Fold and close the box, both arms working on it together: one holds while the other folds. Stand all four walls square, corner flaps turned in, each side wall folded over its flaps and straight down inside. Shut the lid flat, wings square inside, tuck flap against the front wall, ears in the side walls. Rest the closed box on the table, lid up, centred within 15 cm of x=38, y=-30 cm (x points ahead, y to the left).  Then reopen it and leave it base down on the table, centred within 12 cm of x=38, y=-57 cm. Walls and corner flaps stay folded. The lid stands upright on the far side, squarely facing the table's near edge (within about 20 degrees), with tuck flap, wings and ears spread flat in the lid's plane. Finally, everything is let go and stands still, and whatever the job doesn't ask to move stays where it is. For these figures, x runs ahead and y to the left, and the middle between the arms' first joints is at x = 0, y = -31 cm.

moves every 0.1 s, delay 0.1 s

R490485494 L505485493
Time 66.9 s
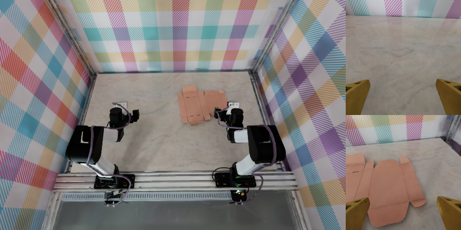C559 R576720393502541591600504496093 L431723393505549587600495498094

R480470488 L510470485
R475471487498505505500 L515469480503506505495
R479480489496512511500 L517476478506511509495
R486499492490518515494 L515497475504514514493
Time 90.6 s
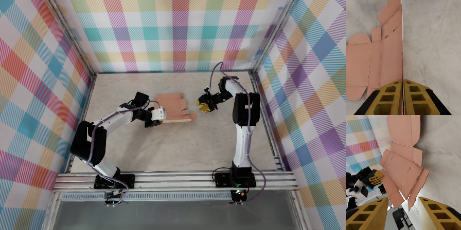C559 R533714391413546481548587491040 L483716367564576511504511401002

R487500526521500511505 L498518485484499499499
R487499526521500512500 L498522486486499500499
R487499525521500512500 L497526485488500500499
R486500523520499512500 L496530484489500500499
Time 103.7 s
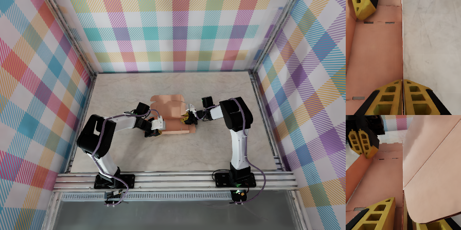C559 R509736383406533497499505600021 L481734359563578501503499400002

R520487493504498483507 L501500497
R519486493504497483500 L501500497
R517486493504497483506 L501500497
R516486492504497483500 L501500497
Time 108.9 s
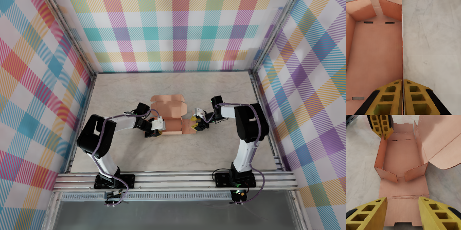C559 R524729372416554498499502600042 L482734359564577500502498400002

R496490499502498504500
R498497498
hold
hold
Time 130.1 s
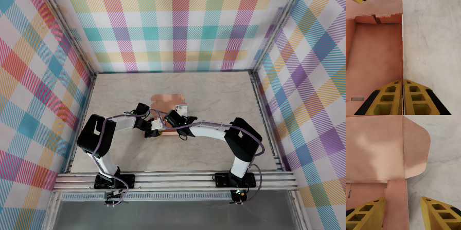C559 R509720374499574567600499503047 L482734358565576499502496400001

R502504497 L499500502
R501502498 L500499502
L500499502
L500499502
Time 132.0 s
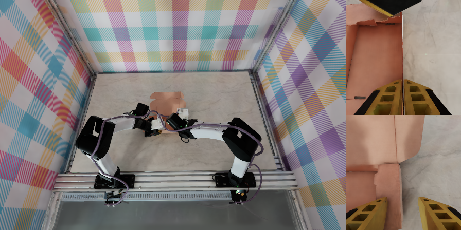C559 R511726372499575566600498504041 L481733361563577506504504400002

R496519503500501500493 L502501492497501499499
R496519503 L502501494497501499499
R498518502501501500494 L501500494
R498517502501501500494 L501500496
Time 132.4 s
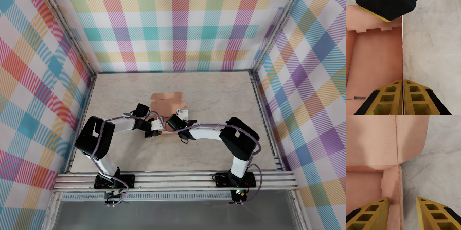C559 R511729372499576566600498504032 L481734360564577505503504400002

R498515502501501501489 L501500497
R497513503501501501492
R497512503500501500495
R497511503
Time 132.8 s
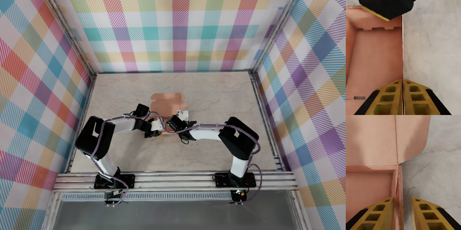C559 R511730372499575566600498504021 L481734359564577504503503400002

R498511503
R497511503
R498508503
R497503503
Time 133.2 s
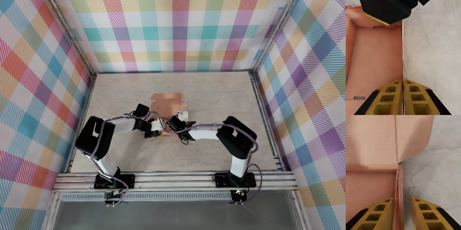C559 R511733372500576565600496504021 L481734359564577504503502400002

R497499503
R498498502
R498498502
R499498501
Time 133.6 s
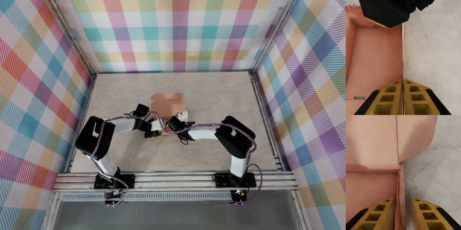C559 R511733372499576565600498504021 L481734359564577503503502400002

hold
R499499501501499501491 L500500501498500500499
R499500501501497502491 L500500502496500500499
R499500501500497502493 L500500502496500500499
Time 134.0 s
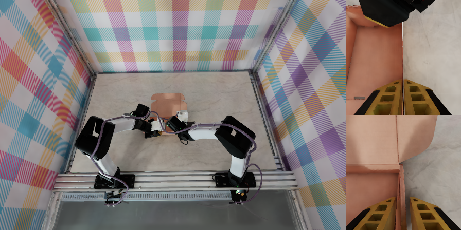C559 R510733373499575566600499503012 L481733358564577502503501400002

R501501499500497501500 L500500504
R502503496499497500500 L500500503
R501503494499497501500 L500500504
R501503494498497501492 L501500504
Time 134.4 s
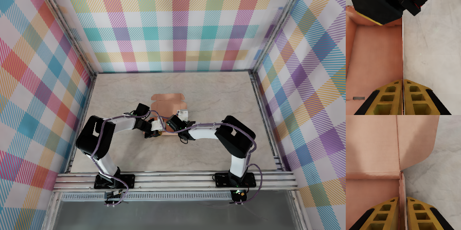C559 R510733374498574567600501503009 L482733358564577501502499400002

R501501495499497501492 L500500504
R499499496499498501500 L500500503
R499499496 L500500503
R499499496 L500500503
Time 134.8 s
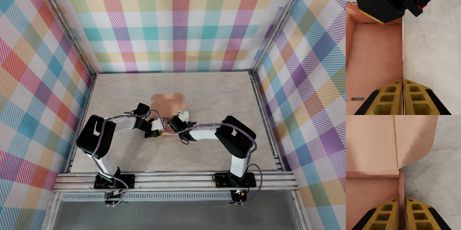C559 R511733374497574567600501503006 L482734358564577499503497400002

R500499497 L500500503
R500499498 L500500503
R500499498 L499499503
L499499503
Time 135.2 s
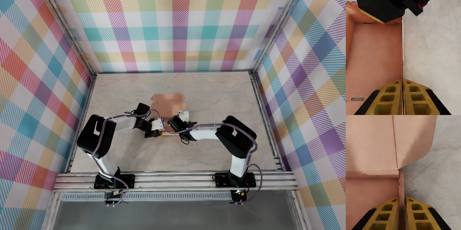C559 R511733373497575566600502503006 L482734358564577499502496400001

L499499503
L499499503
L499499503
L499500503
L499500503
L499500503
L500500503
L500500503
L499500503
L499500502
L500500502
L500500502
L500500502
L499500502
L499500502
L499500502
L500500502
L500500502
L500500501502500500518
L500500500502500500518
L500500499501500500522
L501500496499499499510
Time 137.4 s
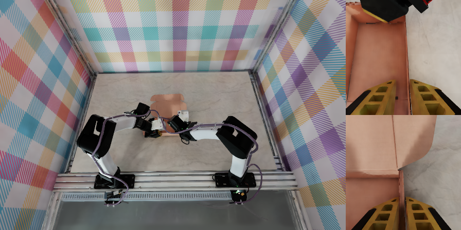C559 R511733373496575566600501505006 L481734359564577501502500400022

L501500495498499499505
R501500502 L501500493497499499500
L501500493496499499500
L501500493496499499500
L491498496497497495514
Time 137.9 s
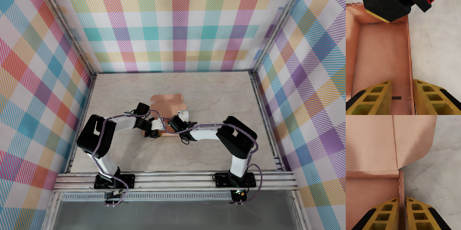C559 R511733373495575566600501506006 L481734360563577502502501400028

L482496500497494491514
R501500502 L473494501497492488522
R501499502 L474491500497493486515
R501500502 L486490498498497488508
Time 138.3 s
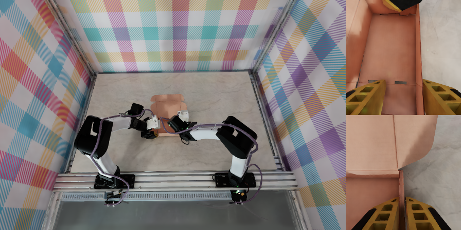C559 R511733373496576565600501505006 L473734363567574509513500401055

R501500502 L492492496499496487519
R501499502 L494494495500494486519
R501500502 L491496495499491486510
R501499502 L496494497498493488500
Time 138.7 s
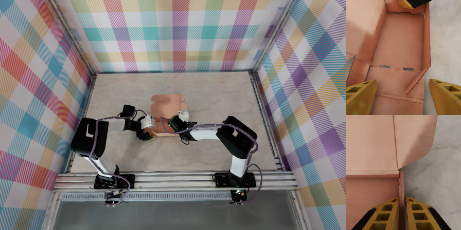C559 R511733373496576565600501505006 L468734364571569516520502402074

L499492500499494489519
L500492499499495489519
L497494496498495489510
L497495496497495489500
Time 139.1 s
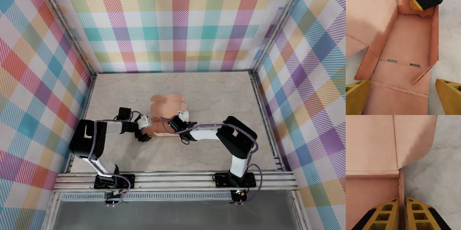C559 R511733373496576565600501505006 L465734366573563525529503404092

L497494497498495489500
L498494496498495489500
L500495495497497491500
L503495494497499492500
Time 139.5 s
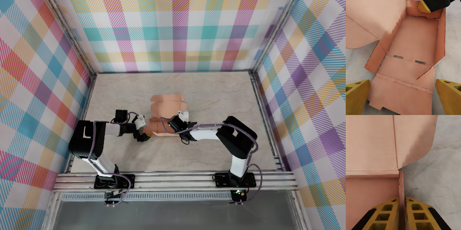C559 R511733373496576565600501505006 L463734367574560530536503407092

L505494493497501494500
L505496491496501494500
L504497490496502495500
L504497490496502495500
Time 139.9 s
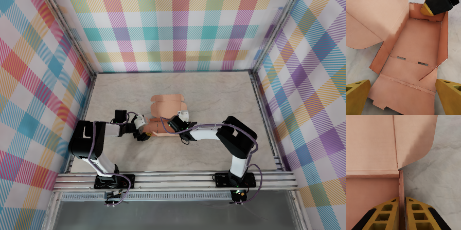C559 R511733373496576565600501505006 L463733368575558532537503407092

L504498491496502496500
L502499493497501497500
L501501494497501498500
L500502496
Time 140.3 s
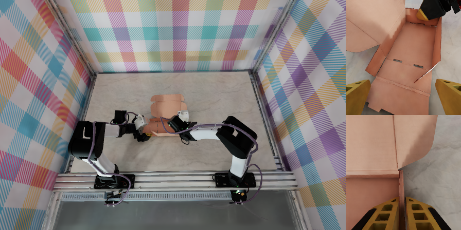C559 R511733373496576565600501505006 L464732366578555530536500407092

L500502498
L500502498
L500502499
hold
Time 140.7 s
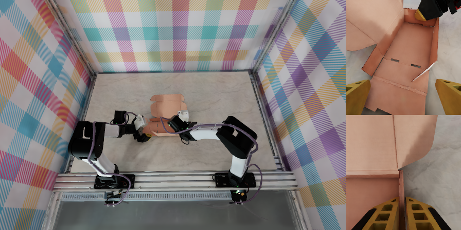C559 R511733373496575566600501505006 L464732366578555529535498407092

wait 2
L499501507
L498500515500500502500
L498500521
L498500528
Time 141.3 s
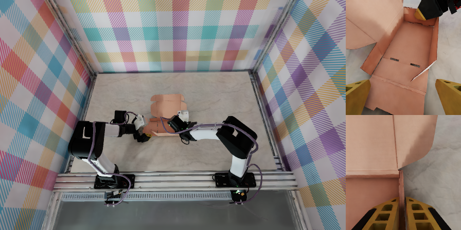C559 R511733373496575566600501505006 L464732366578556528536497407092

L500503520500504502500
L502504512500509501500
L505504505501513500500
L506504502501516499500
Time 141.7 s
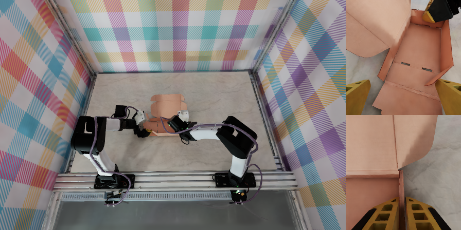C559 R511733373496575566600501505006 L464731372579556526532498405092

L508504499501517499500
L508504498500517498500
L508504496500517498500
L509504494500518498500
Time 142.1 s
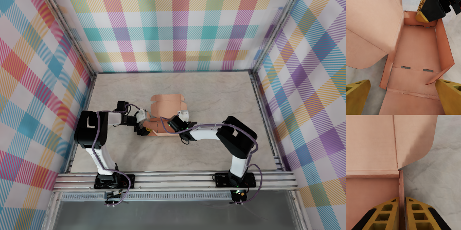C559 R511733373496575566600501505006 L466731374582555515519499402092

L507504490499513497488
L506504485499509496488
L506504482499506496480
L505505481498504496486
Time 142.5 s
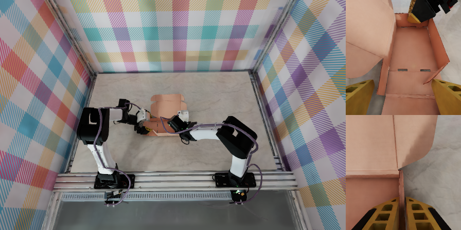C559 R511733373496575566600501505006 L467731373584554507508500400078

L506505484498503496482
L508502491500503496489
L510499497502503496484
L510500499502502497489
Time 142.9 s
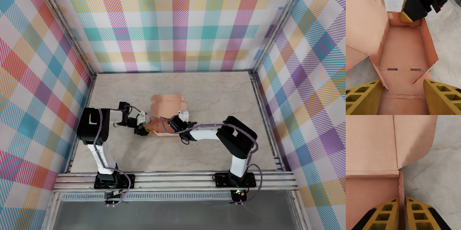C559 R511733373496575566600501505006 L468733369586552505507497400053

L512501498501502496493
L514502497500502496500
L512502497500502496500
L513502498500502496500
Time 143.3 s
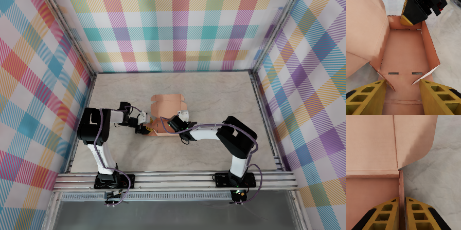C559 R511733373496575566600501505006 L470732369587550505507499400046

L513503497499501496500
L512504497499501497500
L509505496499502497500
L507504498
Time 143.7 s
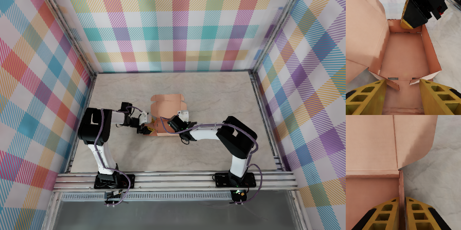C559 R511733373496575566600501505006 L472732369588548506507499400046

L506504497
L505505497
L505505497
L504505497
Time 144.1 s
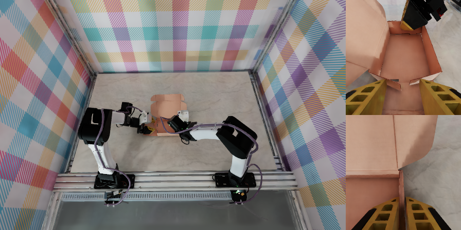C559 R511733373496575566600501505006 L472732369588547505506499400046

L503504498
L502501499
hold
hold
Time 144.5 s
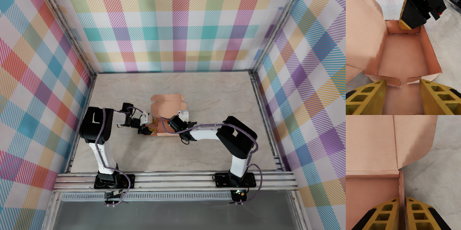C559 R511733373496575566600501505006 L473733369589546504505499400046

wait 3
L501500500
L503500500
R500500500500500500514 L503500500
R500500500500499500505
R500501500500499500508
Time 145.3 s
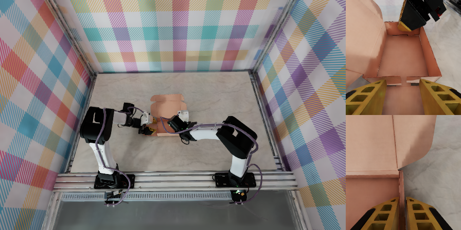C559 R511733373496575566600501505011 L474733369589546503505498400046

hold
hold
hold
hold
